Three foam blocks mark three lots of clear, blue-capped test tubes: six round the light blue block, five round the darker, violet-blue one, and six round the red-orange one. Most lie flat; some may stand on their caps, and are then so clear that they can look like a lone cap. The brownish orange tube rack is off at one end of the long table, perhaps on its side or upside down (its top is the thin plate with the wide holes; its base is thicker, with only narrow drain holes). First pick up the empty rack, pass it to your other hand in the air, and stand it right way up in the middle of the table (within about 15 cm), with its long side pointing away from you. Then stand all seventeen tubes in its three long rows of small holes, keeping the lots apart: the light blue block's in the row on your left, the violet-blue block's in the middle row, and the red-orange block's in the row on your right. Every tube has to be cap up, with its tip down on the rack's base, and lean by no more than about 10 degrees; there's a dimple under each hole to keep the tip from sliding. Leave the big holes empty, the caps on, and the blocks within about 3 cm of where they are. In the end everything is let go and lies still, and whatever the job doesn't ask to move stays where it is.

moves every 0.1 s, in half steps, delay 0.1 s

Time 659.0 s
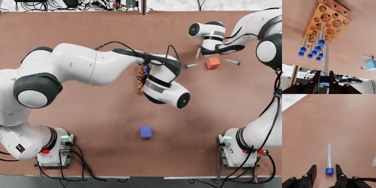C570 R629748435565570528540499408042e627621336 L506710359463565567413501450020e424615308

hold
hold
hold
hold
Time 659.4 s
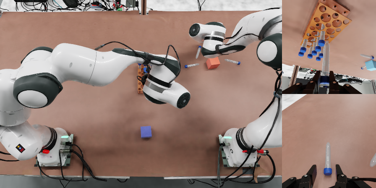C570 R630748434566570527540499408042e627621335 L506710359463565567413501450020e424615308

hold
R506516504 L502534498
R514532506 L502564496
R514532506 L504562496
R514542508 L506562500
R514548512 L510552506
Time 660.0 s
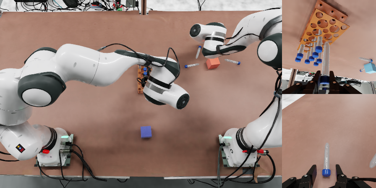C570 R631749434566570527540498408042e628621336 L505716358461566565414499449020e425617309

R512550512 L512534510
R512548514 L514522512506504496490
R508540516 L516510512506504496490
R504530516 L516504512506504496490
